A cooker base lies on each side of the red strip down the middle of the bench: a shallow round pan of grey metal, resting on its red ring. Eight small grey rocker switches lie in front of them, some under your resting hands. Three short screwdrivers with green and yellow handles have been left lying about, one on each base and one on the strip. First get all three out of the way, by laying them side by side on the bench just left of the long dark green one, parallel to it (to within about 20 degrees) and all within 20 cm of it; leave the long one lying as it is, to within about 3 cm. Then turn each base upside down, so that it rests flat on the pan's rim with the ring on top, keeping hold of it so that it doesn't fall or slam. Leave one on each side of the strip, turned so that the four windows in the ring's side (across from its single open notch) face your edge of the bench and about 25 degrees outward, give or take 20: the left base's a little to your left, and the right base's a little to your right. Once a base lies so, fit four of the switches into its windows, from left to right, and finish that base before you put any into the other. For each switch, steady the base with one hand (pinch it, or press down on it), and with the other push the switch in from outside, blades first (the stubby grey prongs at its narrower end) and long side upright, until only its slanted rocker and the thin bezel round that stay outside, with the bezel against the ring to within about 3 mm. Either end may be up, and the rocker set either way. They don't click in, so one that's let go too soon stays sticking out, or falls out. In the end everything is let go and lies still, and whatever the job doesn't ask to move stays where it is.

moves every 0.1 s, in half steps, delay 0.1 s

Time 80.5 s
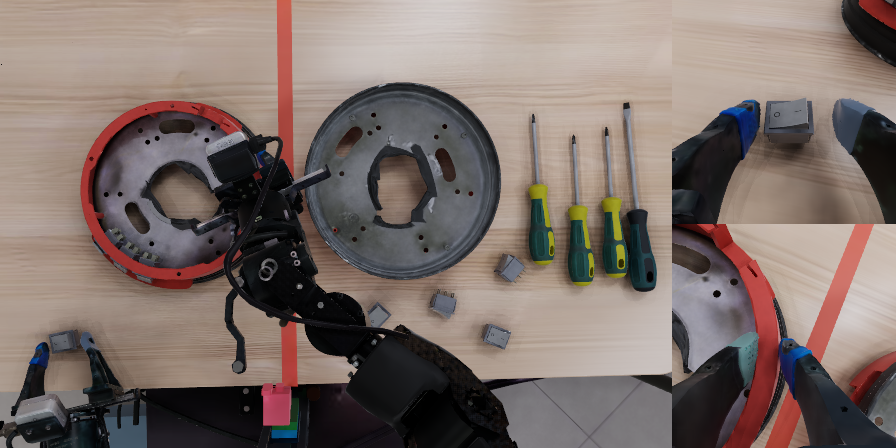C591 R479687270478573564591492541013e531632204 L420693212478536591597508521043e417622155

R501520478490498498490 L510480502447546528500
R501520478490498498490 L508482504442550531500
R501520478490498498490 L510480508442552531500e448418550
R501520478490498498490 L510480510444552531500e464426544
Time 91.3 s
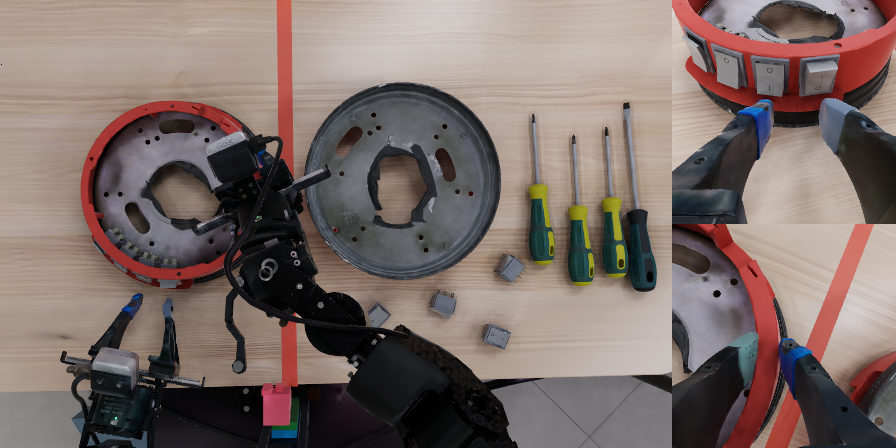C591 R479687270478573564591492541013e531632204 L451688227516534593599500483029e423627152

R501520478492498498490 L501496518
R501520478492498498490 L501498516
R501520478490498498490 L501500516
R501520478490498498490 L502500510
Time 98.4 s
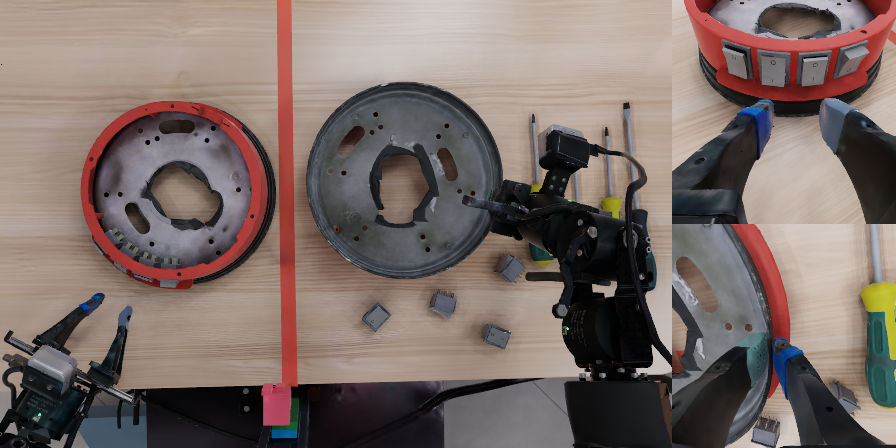C591 R555687259482595525596523483005e565624192 L440685225541534585590500457029e413619158

R496502498
R496502500
R496502500
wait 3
R498496500
R498488500
R498472500
R500456500
R502438506510492496496
R501426518520490495496
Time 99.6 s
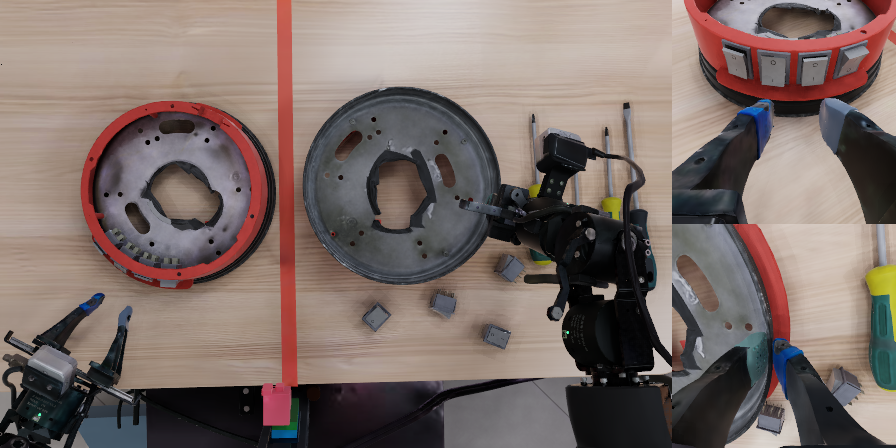C591 R554683257483596524596521484005e567623190 L440685225541534585590500457029e413619158

R499422520531480489496
R497426518535474486496
R497428516541468482496
R497430516545468480496
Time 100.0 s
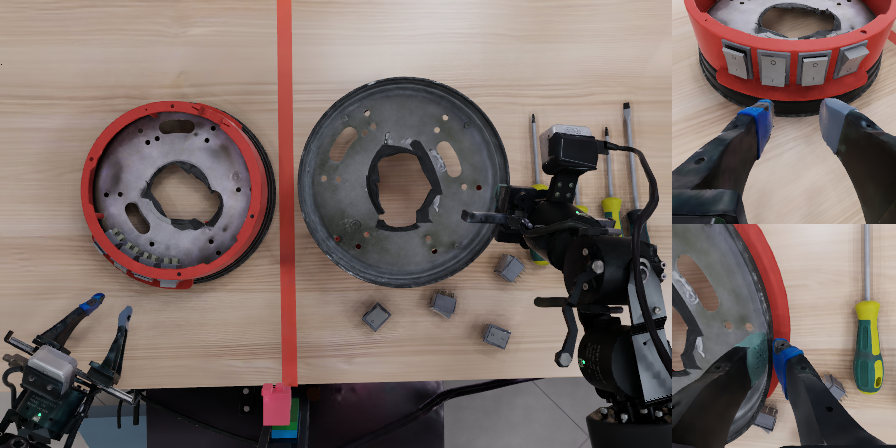C591 R553671260485590541599515503005e572619185 L440685225541534585590500457029e413619158

R493430514547466478496
R492432510545466478496
R488436505543466480496
R486436505545466480496
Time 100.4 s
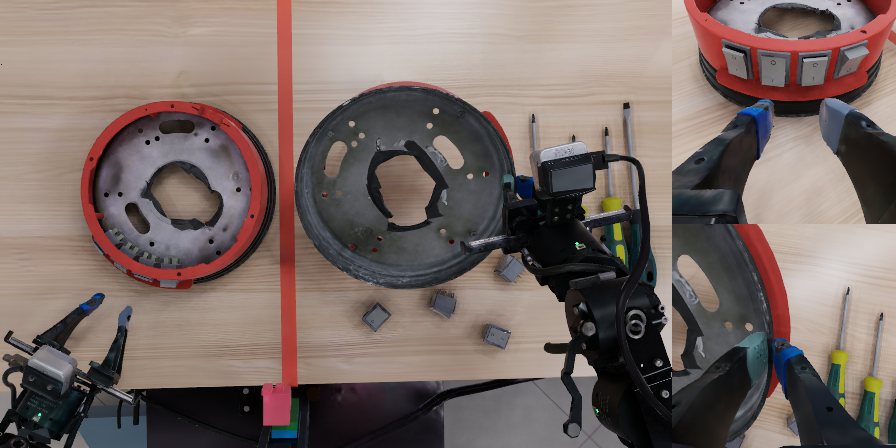C591 R551659263485576563596497527005e576614178 L440685225541534585590500457029e413619158

R484440503545466478496
R480442499545466478496
R478448497543466480496
R476450495543466480496e509478474
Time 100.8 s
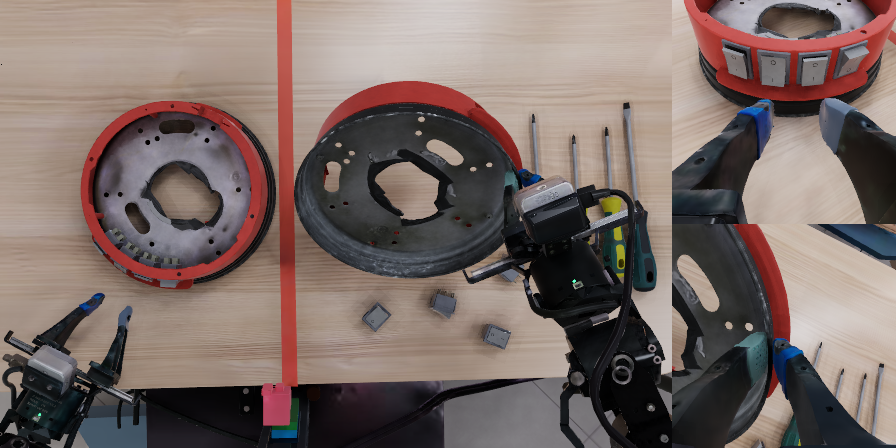C591 R548649263479557580586472543005e580609173 L440685225541534585590500457029e413619158

R476456493543466480496e505482476
R474458491545466482496
R471464487545466482496 L510488506492500498514
R477468487543468480496 L521476513484500493514
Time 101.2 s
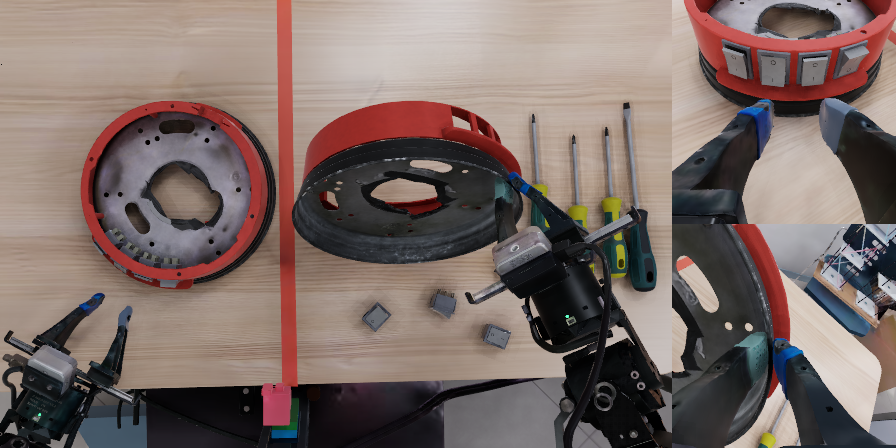C591 R543643261465536586569447550005e581606169 L440686225541537584590499456034e412618158

R479472487545468480496 L547446530471500485508
R475472485545466482496 L562430539457500480500
R477474483545468482496 L584426552451500474500
R477472483547468482496 L593438560443500471500
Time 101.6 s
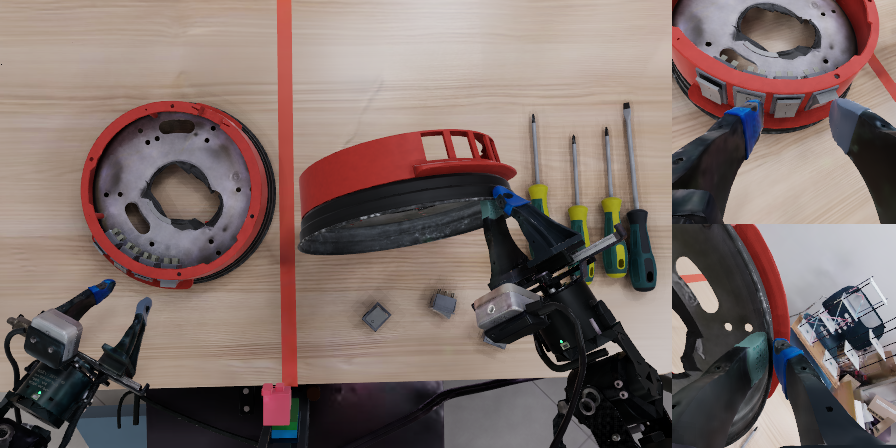C591 R538640257448518584548425546005e581606168 L450677231545556570589475463042e408614162

R477470483549468484496 L601458569437500469500
R479468483549468484496 L605472577435498467500
R481466483549470484496 L609484577431498467500
R483468483549470484496 L603494577427498469500e604576627
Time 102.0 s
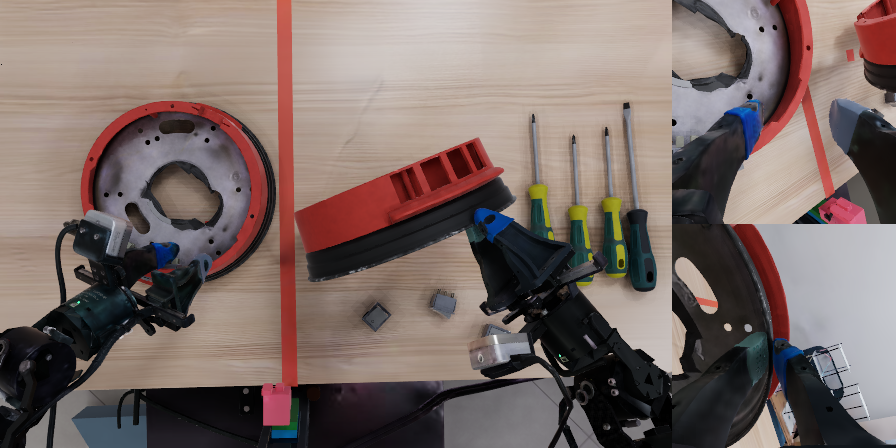C591 R534638252431504572527409530005e580609169 L471672244559572537580442484042e416623178

R483468481549470484496 L599494577429496469500e618550630
R485468481549470484496 L595494572429492469500
R487466485547472486496 L566498555447494480500
R489468487543476488496 L546502536463498486500
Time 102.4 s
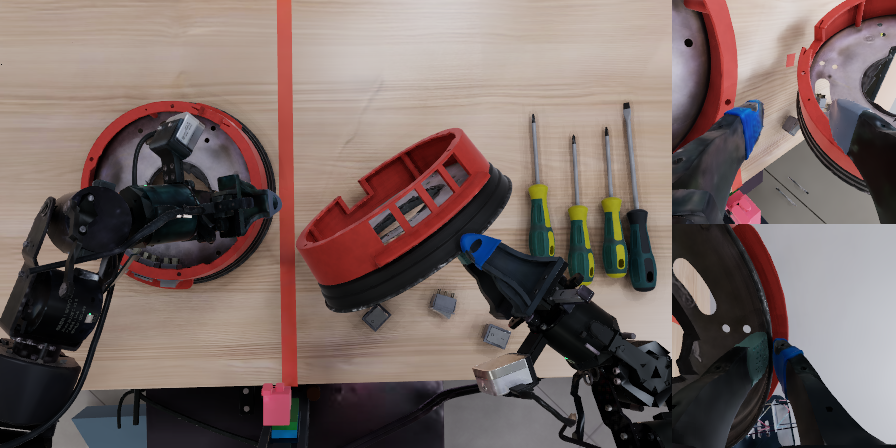C591 R530636245416495554511401508005e578612170 L489670257572569507567428514042e435630199

R494470496532484494496e488522505 L523504515480498493500e551494532
R496472502522492497496e486522501 L508504502492498498500e532506505
R500474508514500501496 L506498500496498496500
R502476508510502502496 L504500498
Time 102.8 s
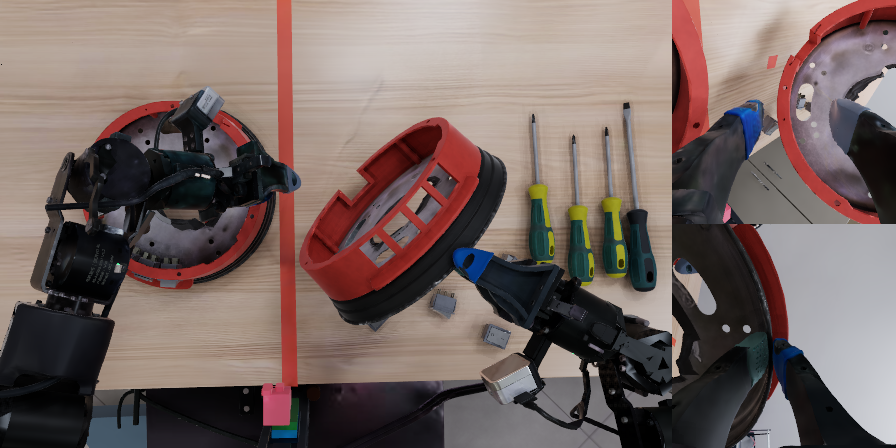C591 R529635243411493546505400496005e577614171 L491671259574567501565427522042e442628206

R500480506508500502496 L504500496
R500482506508500504496 L506498498
R500480508508500504496 L504498498
R502480508508502502496
